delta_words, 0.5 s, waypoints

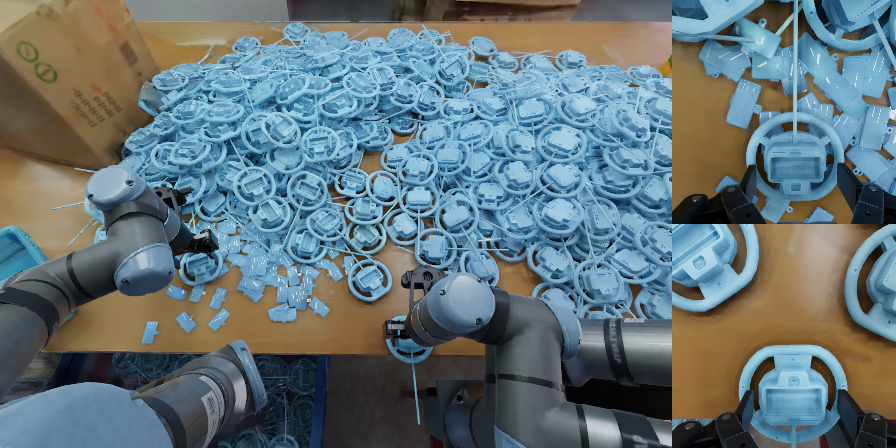R 163 731 106, -1 100 0, 100 1 -1, 76. L -334 715 274, 1 100 0, 95 -1 31, 75. Camera 762, 0 89 46, 100 0 0

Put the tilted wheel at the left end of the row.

R right 0 open 1 L down 16 near 1 ccw 1 close 40
